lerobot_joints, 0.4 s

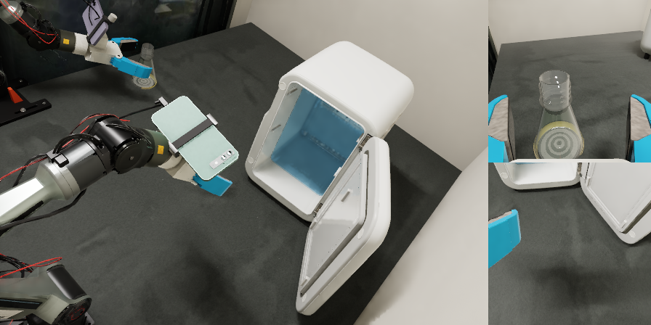R joints 2 53 -57 0 46 140, 312 -259 259, 70 19 -69, 26 -97 0, 102. L joints 67 71 -16 1 -35 135, 415 325 109, 96 -8 -27, -8 -100 0, 133. Camera -57 -698 873, 52 49 -70, 83 -49 27
{"right_j1.pos": 1.6, "right_j2.pos": 52.8, "right_j3.pos": -57.4, "right_j4.pos": 0.0, "right_j5.pos": 45.8, "right_j6.pos": 139.9, "right_grip.pos": 65, "left_j1.pos": 67.1, "left_j2.pos": 71.3, "left_j3.pos": -15.9, "left_j4.pos": 0.7, "left_j5.pos": -35.3, "left_j6.pos": 135.5, "left_grip.pos": 85}

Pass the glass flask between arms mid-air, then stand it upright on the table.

{"right_j1.pos": 1.6, "right_j2.pos": 52.8, "right_j3.pos": -57.4, "right_j4.pos": 0.0, "right_j5.pos": 45.8, "right_j6.pos": 139.9, "right_grip.pos": 65, "left_j1.pos": 64.5, "left_j2.pos": 57.9, "left_j3.pos": -18.0, "left_j4.pos": 1.2, "left_j5.pos": -17.7, "left_j6.pos": 135.1, "left_grip.pos": 85}
